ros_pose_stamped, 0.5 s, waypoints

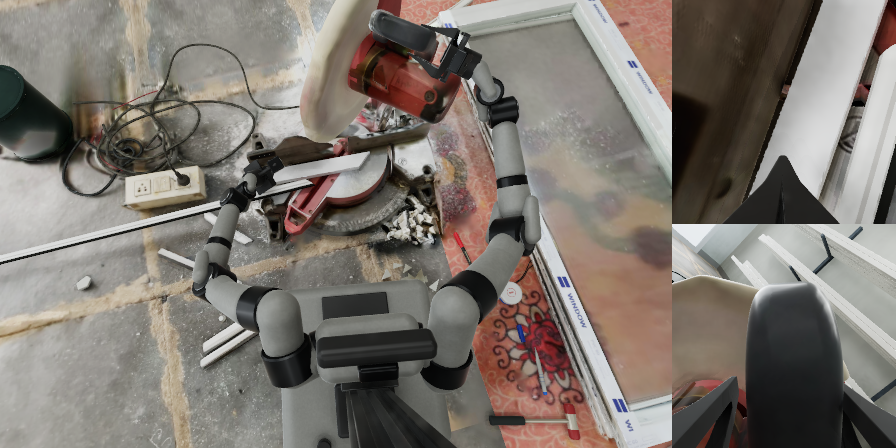R 619 -177 707, 46 87 17, 54 -43 72, 56. L 601 235 196, 54 -43 -72, -82 -44 -36, 0. Camera 5 53 1333, 32 -2 -95, -9 -100 -1
right_pose: {position: {x: 0.6192, y: -0.1774, z: 0.7067}, orientation: {x: -0.372, y: -0.524, z: -0.760, w: 0.096}}
right_gripper: {position: 0.0558}
left_pose: {position: {x: 0.6012, y: 0.2350, z: 0.1957}, orientation: {x: 0.760, y: -0.531, z: 0.373, w: 0.023}}
left_gripper: {position: 0.0000}

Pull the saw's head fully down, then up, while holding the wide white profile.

right_pose: {position: {x: 0.6122, y: -0.1530, z: 0.6897}, orientation: {x: -0.364, y: -0.552, z: -0.742, w: 0.115}}
right_gripper: {position: 0.0546}
left_pose: {position: {x: 0.6040, y: 0.2597, z: 0.1774}, orientation: {x: 0.764, y: -0.521, z: 0.379, w: 0.032}}
